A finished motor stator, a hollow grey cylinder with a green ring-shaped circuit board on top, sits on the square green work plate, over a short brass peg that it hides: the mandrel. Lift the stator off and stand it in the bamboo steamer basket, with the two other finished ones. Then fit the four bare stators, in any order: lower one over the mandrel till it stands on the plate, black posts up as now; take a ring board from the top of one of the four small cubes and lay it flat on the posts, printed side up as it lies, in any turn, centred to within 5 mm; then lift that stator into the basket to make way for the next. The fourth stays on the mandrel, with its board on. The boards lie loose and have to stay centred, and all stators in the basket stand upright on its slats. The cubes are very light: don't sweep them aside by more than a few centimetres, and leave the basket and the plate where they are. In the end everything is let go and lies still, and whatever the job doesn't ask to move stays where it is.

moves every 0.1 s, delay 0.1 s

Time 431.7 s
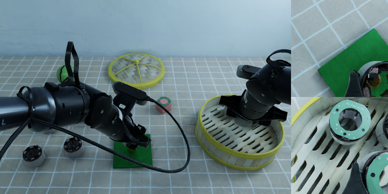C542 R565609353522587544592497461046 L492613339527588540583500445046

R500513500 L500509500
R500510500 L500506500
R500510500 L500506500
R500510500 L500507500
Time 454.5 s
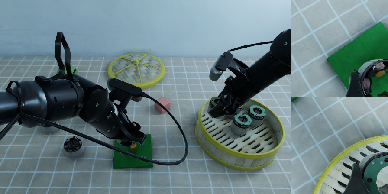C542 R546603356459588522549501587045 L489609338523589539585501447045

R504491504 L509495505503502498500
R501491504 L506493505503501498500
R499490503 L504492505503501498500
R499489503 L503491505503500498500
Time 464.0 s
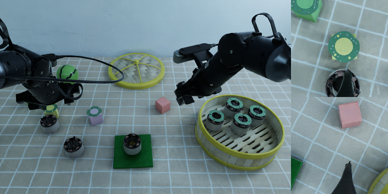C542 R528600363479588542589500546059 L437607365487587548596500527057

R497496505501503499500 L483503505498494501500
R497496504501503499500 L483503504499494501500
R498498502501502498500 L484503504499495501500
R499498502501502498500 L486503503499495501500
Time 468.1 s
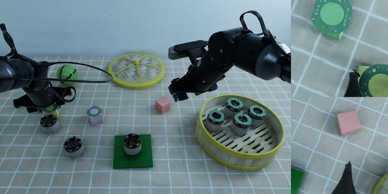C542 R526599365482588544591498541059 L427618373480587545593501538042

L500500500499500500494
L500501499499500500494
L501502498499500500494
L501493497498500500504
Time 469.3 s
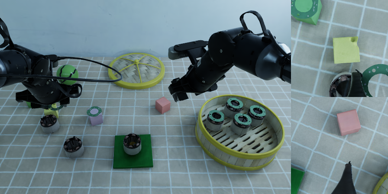C542 R526599365482588544591498541059 L440608363490588546599503517042

L540494476502518499500
L540494475502519499500
L540494475502519499500
L540495474502518499500
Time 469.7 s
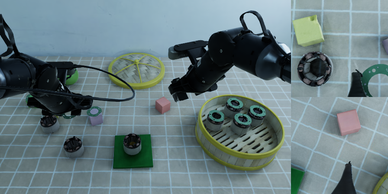C542 R526599365482588544591498541059 L454607353501588547600502494042

L540495474502518499500
L539495474501518499500
L539494474501518499500
L539495474501518499500
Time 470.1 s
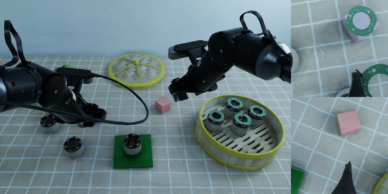C542 R526599365482588544591498541059 L464606346509588546597501478042

L539495473501518499500
L527496482502512499500
L524497483502511499500
L523497484502511499500
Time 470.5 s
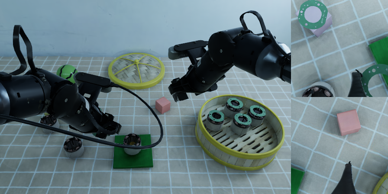C542 R526599365482588544591498541059 L475605339517588544592501461042

L524498483501511499500
L517498488501508499500
L514499490501506499500
L513500491501506499500
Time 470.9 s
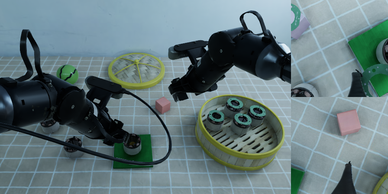C542 R526599365482588544591498541059 L480606335521588542589501454042

L513500491501506499500
L512500491501505499500
L511500492501505499500
L510500492501504499500
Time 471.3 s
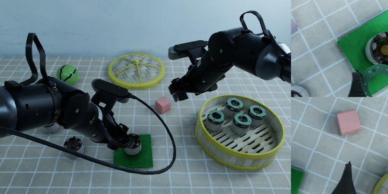C542 R526599365482588544591498541059 L483606333523588541586501450042

L510500493501504499500
L510500493501504498500
L507500495501503498500
L505500496501502499500
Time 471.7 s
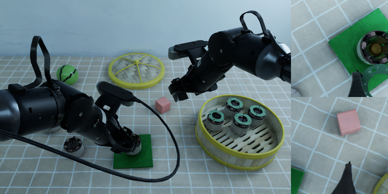C542 R526599365482588544591498541059 L485607331525588540585501447042

L503499497
L503499497
L502499498
L502499498
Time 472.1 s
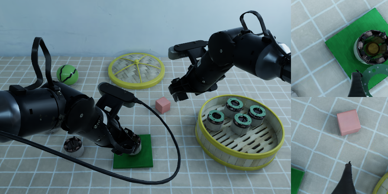C542 R526599365482588544591498541059 L486607331525588540584501446042

L502499499
L501498499
hold
hold
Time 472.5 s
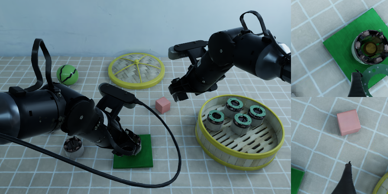C542 R526599365482588544591498541059 L486606331526588541584501446042

hold
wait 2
L506501509
L512502517
L512502516
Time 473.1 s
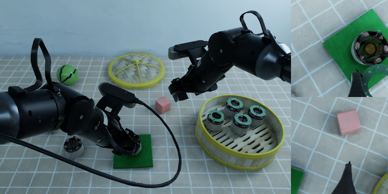C542 R526599365482588544591498541059 L488606333526587541584501445042

L511504515500501500500
L510506514
L510507515
L509506514
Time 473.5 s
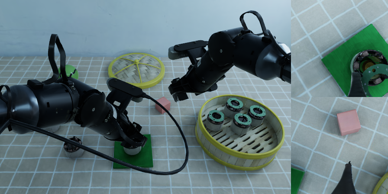C542 R526599365482588544591498541059 L491607337526587542584501445042

L506508509
L503509505
L502511503
L502511503
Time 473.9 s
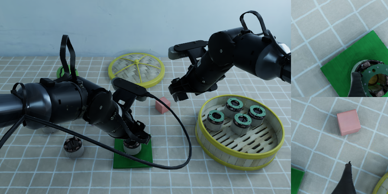C542 R526599365482588544591498541059 L492609339526587541584501445042

L502513502
L501511501
L500509500
L500507500
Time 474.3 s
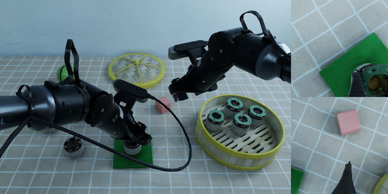C542 R526599365482588544591498541059 L492611340527587542584501445042

L500507500
L499507500
L499507500
L499505499
L500503500
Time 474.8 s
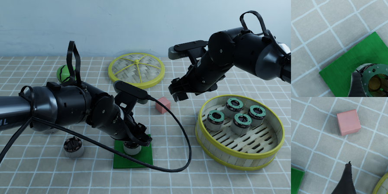C542 R526599365482588544591498541059 L492612339526587541583501445042

hold
hold
hold
hold
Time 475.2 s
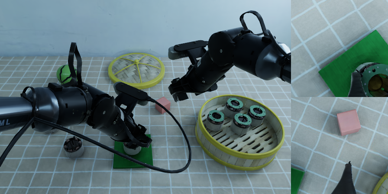C542 R526599365482588544591498541059 L492612339526588541583501445042

hold
R500501500500500500505 L500499500500500500523
R500501500500500500505 L500499500500500500523
L500499500500500500514
hold
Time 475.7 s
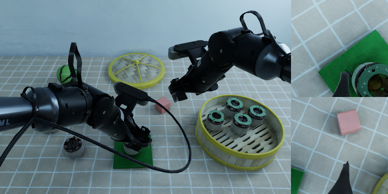C542 R526599365482588544591498541063 L492612339526588541583501445064

hold
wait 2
R496501496500499500500 L499489500
R492502492500498500500 L499480500
R484504484500495500500 L486477498500497500500
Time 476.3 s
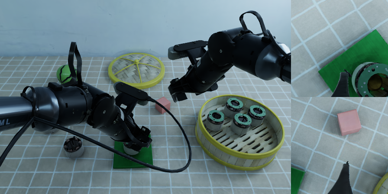C542 R525599364482588543591498542063 L492611339526588540583501445064

R479504478501493500500 L473477495500493499500
R475502474501492501500 L463486493500491499500
R473500472502491501500 L457497491500490500500
R473500472502491501500 L455504489499489500500
